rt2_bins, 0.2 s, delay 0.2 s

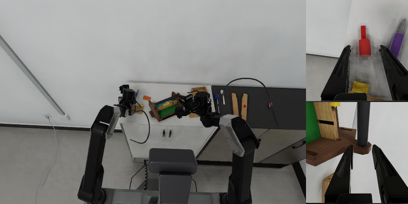R 484 -87 130, 73 54 -41, 38 18 91, 28. L 566 232 27, 82 10 -57, 12 -99 -1, 40. Camera -84 50 927, 56 2 -83, 3 -100 0

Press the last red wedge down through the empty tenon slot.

0 128 128 128 128 128 128 185 130 129 126 128 128 128 168
